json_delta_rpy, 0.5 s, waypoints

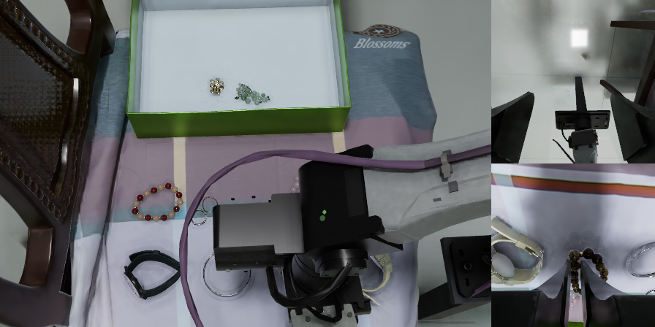R -1 -121 34, -23 -2 -97, -5 100 -1, 10. L 277 440 300, 45 -2 -89, 0 -100 2, 87. Camera -115 -40 698, 36 -2 -93, -5 -100 0

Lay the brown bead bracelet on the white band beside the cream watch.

{"right": {"position": {"x": -7.3, "y": -3.9, "z": -16.8}, "rotation": {"roll": -0.1, "pitch": 1.4, "yaw": 1.8}, "grip": 0.27}, "left": {"position": {"x": -0.1, "y": -0.1, "z": 0.2}}}
